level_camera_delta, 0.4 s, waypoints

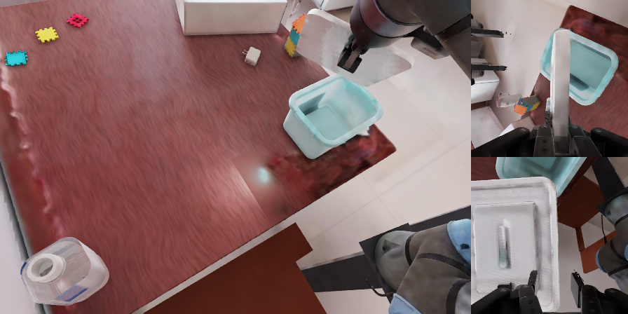R 383 284 444, -38 64 -67, 87 -1 -50, 42. L 261 302 398, 28 78 56, -36 63 -69, 13. Camera 686, 16 88 46, 98 -17 0

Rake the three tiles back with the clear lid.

R500500500500500500499 L350498593496470510487
